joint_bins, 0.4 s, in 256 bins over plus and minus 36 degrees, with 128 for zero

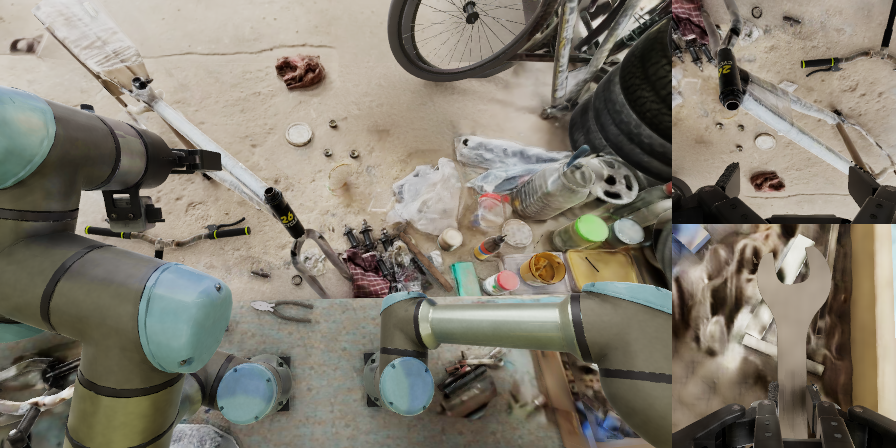R joints -9 -45 56 -92 -92 -10, 13 -924 272, -1 17 -99, 100 4 0, 25. L joints 71 -122 93 -91 -83 -16, 370 225 692, 49 -3 -87, 1 100 -3, 88. Camera 77 1 1135, 38 -4 -93, -4 -100 3

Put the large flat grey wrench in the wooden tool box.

128 130 131 123 128 128 1 128 128 128 128 128 128 255
